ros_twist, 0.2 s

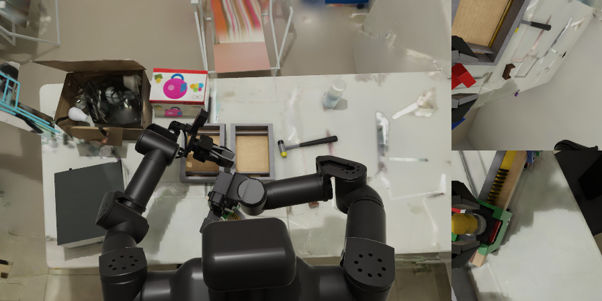R 262 43 118, 0 1 -100, 40 92 1, 42. L 409 15 152, -33 -90 -29, -78 9 62, 40. Camera 36 23 1308, 33 0 -94, -3 -100 -1

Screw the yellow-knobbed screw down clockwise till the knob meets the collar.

right_twist: {linear: {x: 0.000, y: 0.002, z: -0.002}, angular: {x: 0.00, y: -0.01, z: 1.31}}
right_gripper: {position: 0.042}
left_twist: {linear: {x: 0.000, y: 0.000, z: 0.000}, angular: {x: 0.00, y: 0.00, z: 0.00}}
left_gripper: {position: 0.040}
